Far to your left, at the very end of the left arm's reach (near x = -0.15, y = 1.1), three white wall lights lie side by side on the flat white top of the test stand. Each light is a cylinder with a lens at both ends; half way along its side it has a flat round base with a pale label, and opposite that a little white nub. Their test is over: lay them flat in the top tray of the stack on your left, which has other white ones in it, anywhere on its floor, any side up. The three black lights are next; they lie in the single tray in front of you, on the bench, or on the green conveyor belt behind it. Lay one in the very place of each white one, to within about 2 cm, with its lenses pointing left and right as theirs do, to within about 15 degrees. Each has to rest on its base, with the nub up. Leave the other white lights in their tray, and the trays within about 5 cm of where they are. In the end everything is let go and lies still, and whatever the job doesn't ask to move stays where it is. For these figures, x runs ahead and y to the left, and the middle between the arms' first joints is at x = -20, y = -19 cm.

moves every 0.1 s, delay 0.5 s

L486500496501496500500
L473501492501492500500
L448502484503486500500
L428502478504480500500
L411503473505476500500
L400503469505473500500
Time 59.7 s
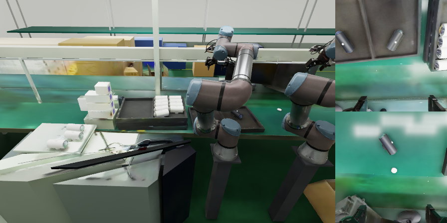C532 R748608549505587549400504504088 L583610558502587549400498507088

L394503466505471501500
L391503464505470501500
L389503463505469501500
L388504463505469501500
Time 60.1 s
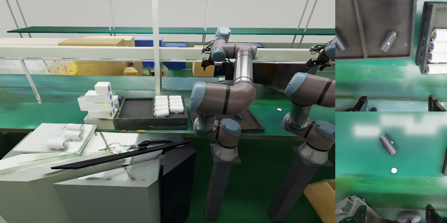C532 R748608549505587549400504504088 L573610555497586550400498497088

L387504463505469502500
L387504463505469502500
L387504463505469503500
L387504463505469503500
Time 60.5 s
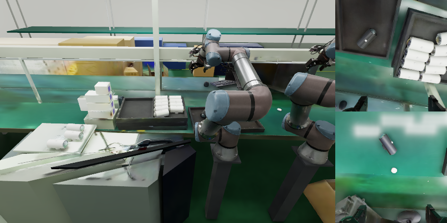C532 R748608549505587549400504504088 L548611548485584552404499474088

L387503462505469504500
L387503462505469504500
L386503462504469504500
L386503462504469504500
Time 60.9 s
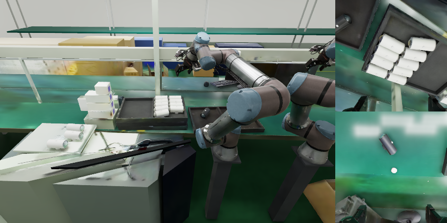C532 R748608549505587549400504504088 L521612540470582549414499450088

L390503463503470504500
L394503464503471504500
L411502469502475504500
L426502474502479503500
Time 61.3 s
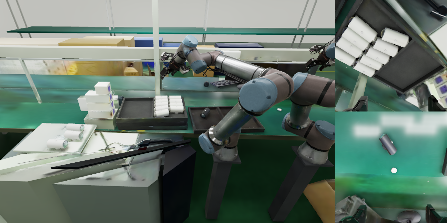C532 R748608549505587549400504504088 L494613531456579543429499429088

L449501482502486502500
L468500489501491502500
L482500494501495501500
L491499497
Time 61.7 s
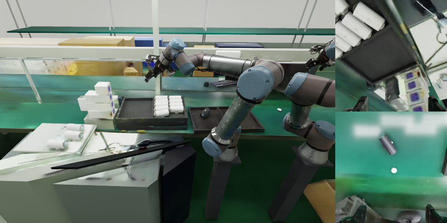C532 R748608549505587549400504504088 L468614523444576533449500414088

L495499499
L498499499
hold
hold
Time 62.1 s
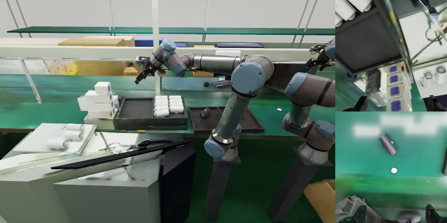C532 R748608549505587549400504504088 L454614518439575526461500408088

hold
hold
L488507498500500500475
L475515496500499500475
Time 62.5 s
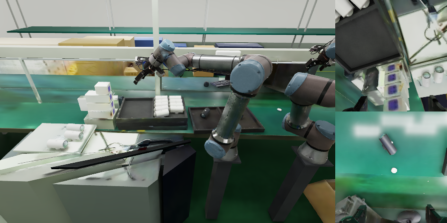C532 R748608549505587549400504504088 L452614517438575525463500407088

L451528491499498499475
L432539488499496499490
L416548484499496499491
L406554482499495499500
L401558480500495499500
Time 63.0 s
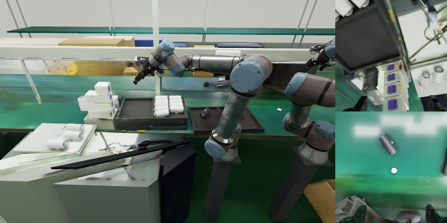C532 R748608549505587549400504504088 L451614517438574525463500407088

L398560479500495499500
L397561479500495499500
L396561480500495499500
L395561482500494499500
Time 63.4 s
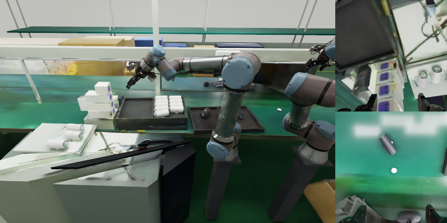C532 R748608549505587549400504504088 L437622515438575522466500406063

L395562483499494499500
L395562485499493498500
L395562486499493498500
L395562488500493498500
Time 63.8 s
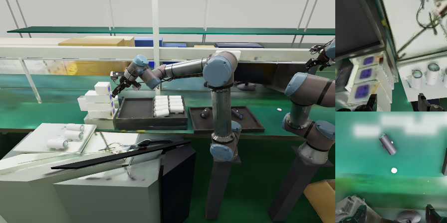C532 R748608549505587549400504504088 L413636510437575520470500405063

L395563488500493498500
L398561490500493498500
L402560490500493498500
L417551492500493498500
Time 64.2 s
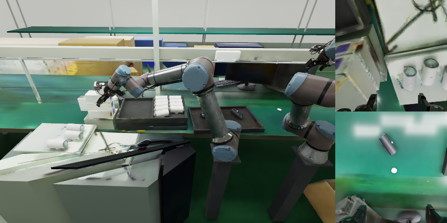C532 R748608549505587549400504504088 L387650506437576516475500403063

L432543493500494498500
L454531495500496499500
L472520497
L486512498
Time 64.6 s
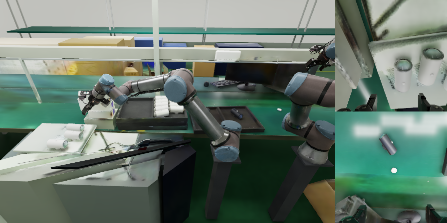C532 R748608549505587549400504504088 L362664504437577512481500402063

L493507499
L497504500
L499503500
hold
